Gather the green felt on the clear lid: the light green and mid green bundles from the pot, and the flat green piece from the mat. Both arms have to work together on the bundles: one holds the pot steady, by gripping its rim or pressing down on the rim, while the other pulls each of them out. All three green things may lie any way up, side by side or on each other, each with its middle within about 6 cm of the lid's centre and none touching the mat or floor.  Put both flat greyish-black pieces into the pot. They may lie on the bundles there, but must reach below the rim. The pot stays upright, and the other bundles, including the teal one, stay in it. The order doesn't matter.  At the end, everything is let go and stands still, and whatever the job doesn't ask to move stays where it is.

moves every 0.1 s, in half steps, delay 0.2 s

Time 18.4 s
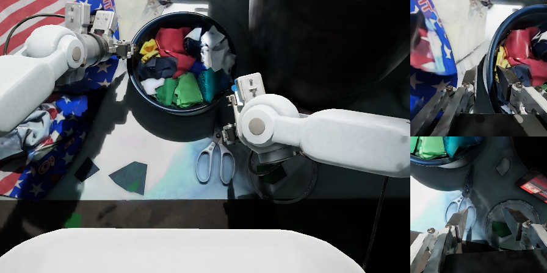C573 R517765331494596526597499525054e601655286 L457775388533584544594474478020e398664284

R461502539e456498535 L500500500500500500490
R445498547e445498540 L500500500500500500490
R451500550
R454504546
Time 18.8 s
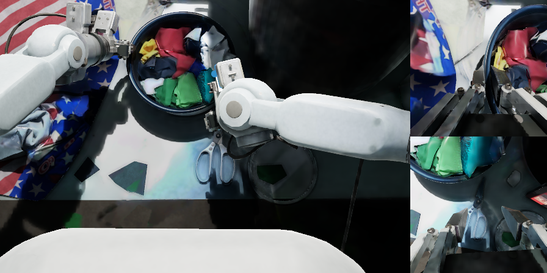C573 R507764339494596526597499526054e592656292 L458775388533584544594474478011e398663285

R450502548
R454500544 Le498488508
R463498538 Le498488508
R470500531e462488522
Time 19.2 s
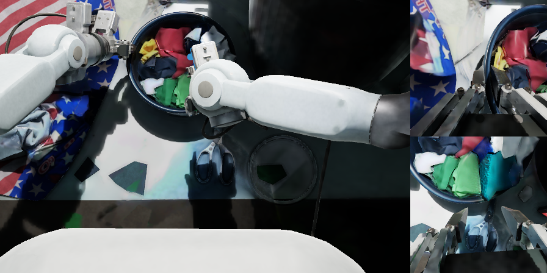C573 R498765346494596526597499526054e582657297 L458775388533584544594474478011e398663285

R482498521e477482520
R489498519
R487500518
R483498514
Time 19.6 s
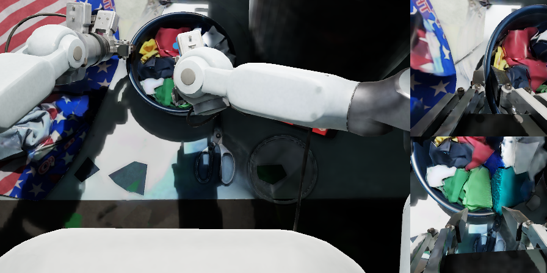C573 R492766351494596526597499525054e575656301 L458775388533584544594474478011e398662286

R487498513
R487498513
R487498513e481484515
R486496511e481482515 Le498488508
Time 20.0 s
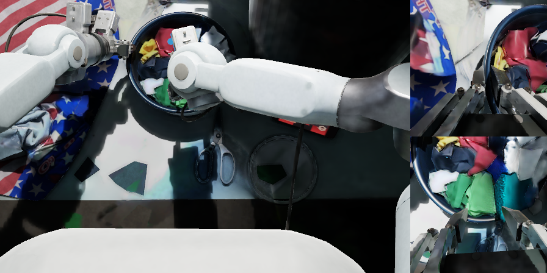C573 R490766353494596526597499525054e571655302 L458775388533584544594474478011e398661287

R493496514 Le499488510
R495498508
R498498504
hold
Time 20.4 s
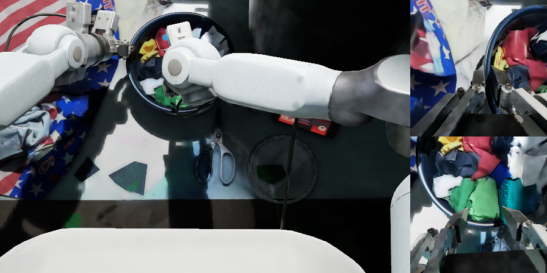C573 R488766355494596526597499525054e569654304 L458775388533584544594474478011e398660287

hold
hold
hold
hold
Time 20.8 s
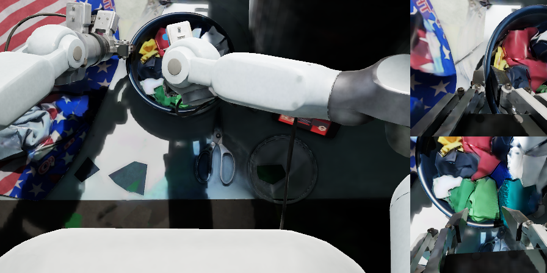C573 R488766355494596526597499525054e569654304 L457775388533584544594474478011e398660287

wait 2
R498522504500502500500
R497544507500504500500
R500552504
R503548505
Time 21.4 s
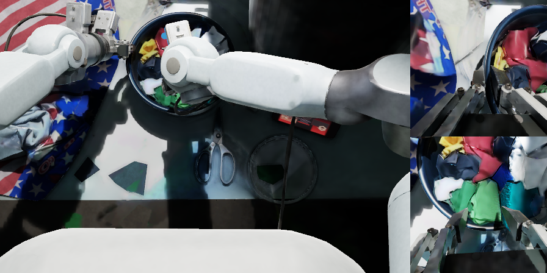C573 R486769356494596527597499525054e567655304 L457775388533584544594474478011e398660288

R503540508
R504538507
R505526504
R504518500
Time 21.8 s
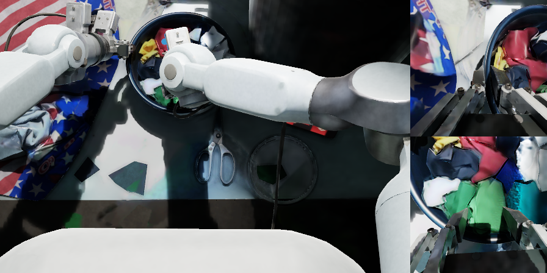C573 R486776358494596527597499524054e563658303 L457775388533584544594474478011e398660288

R504510500499502498460
R505506497499500498460
R502504496500500500460
R502504496500500500460
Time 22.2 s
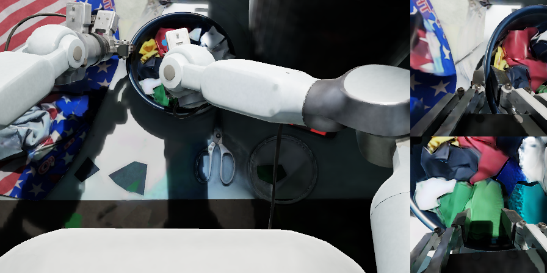C573 R486778359495596527597499524042e561659303 L457775388533584544594474478011e398660288

R502504496500500500460
R502504496500500500460
R502492496
R502478496
R500452500
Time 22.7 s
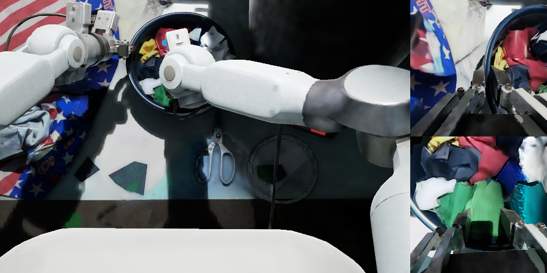C573 R486778358494596527597499524042e561659303 L457775388533584544594474478011e398660288

R494430506
R490412506
R490400506
R490394506
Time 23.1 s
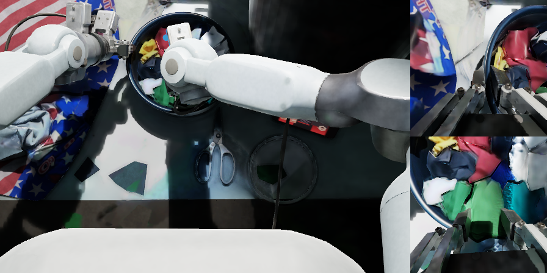C573 R488770357496596526597498523042e566655304 L458775388533584544594474478011e398660288

R490394506
R490434506
R490472506
R497494502
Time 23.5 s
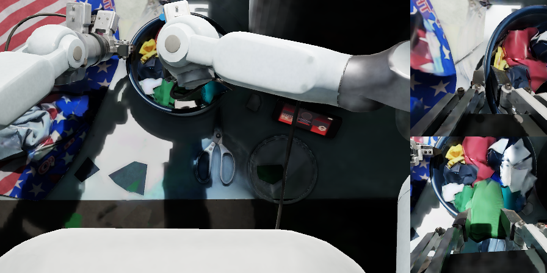C573 R487752358495596526597499523042e571648306 L458775388533584544594474478011e398660288

R498494501
R498494501
R498494504
R499496503
hold
